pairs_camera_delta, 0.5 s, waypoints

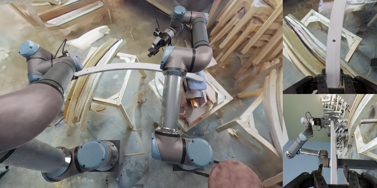R 55 -265 990, -66 70 -28, -1 36 93, 52. L -408 -115 940, 23 25 94, 36 87 -33, 35. Camera 1018, -1 -41 -91

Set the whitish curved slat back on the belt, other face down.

R: position x=-3 y=+5 z=-1 rotation rx=+0.1 ry=+0.2 rz=+0.2 grip=+1 | L: position x=-2 y=+1 z=+0 rotation rx=+0.0 ry=-0.1 rz=+0.0 grip=-35
